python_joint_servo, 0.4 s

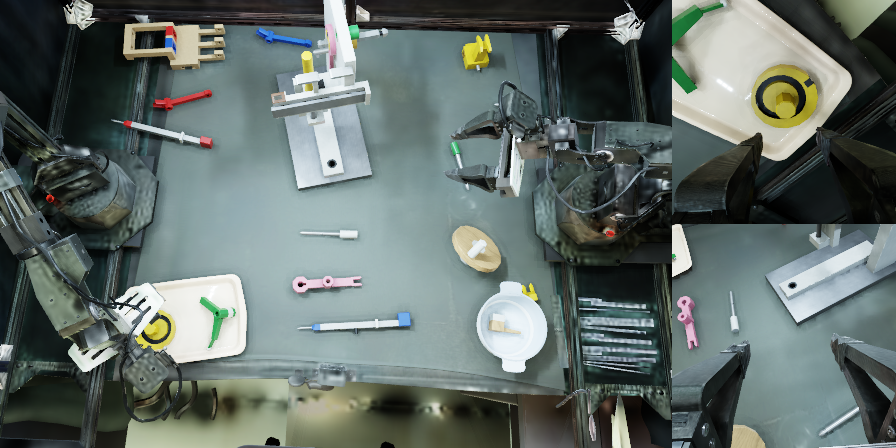R joints -10 -48 65 7 11 -1, 41 -180 192, 11 86 -49, 98 -18 -11, 64. L joints -62 -7 35 -1 60 -18, -247 337 89, 0 1 -100, -72 69 1, 42. Camera -303 -5 972, 27 2 -96, 4 -100 -1
right.servo_j([-0.174, -0.840, 1.139, 0.128, 0.197, -0.022])
right.gripper.move(0.064)
left.servo_j([-1.075, -0.116, 0.609, -0.013, 1.055, -0.320])
left.gripper.move(0.042)

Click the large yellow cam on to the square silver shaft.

left.servo_j([-1.085, -0.105, 0.610, -0.007, 1.051, -0.322])
left.gripper.move(0.041)
